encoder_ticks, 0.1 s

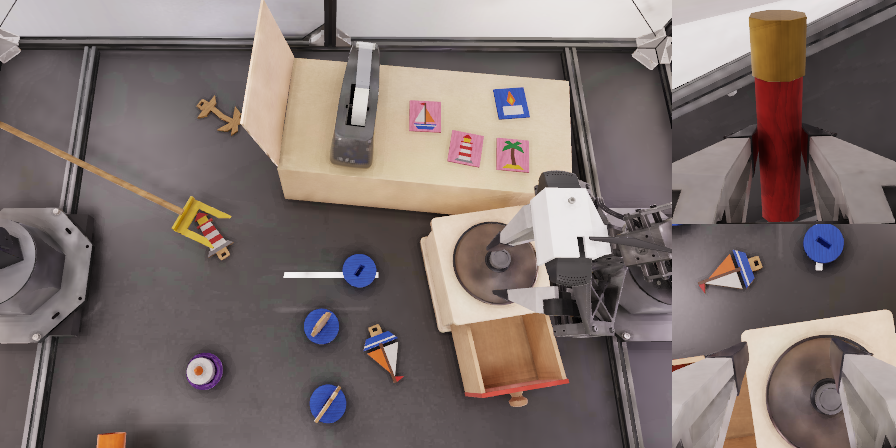R joints 16 -36 40 -12 54 20, -40 -191 252, 0 57 -82, 100 1 1, 44. L joints 113 -7 39 2 58 -42, 253 575 96, -1 1 -100, 90 -43 -1, 22. Camera -161 4 795, 30 -1 -95, 0 -100 1
2227,1634,2502,1909,2664,2275,44,3333,1963,2495,2066,2710,1567,22

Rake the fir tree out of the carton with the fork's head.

2227,1634,2502,1909,2664,2275,44,3368,1981,2487,2071,2698,1534,0
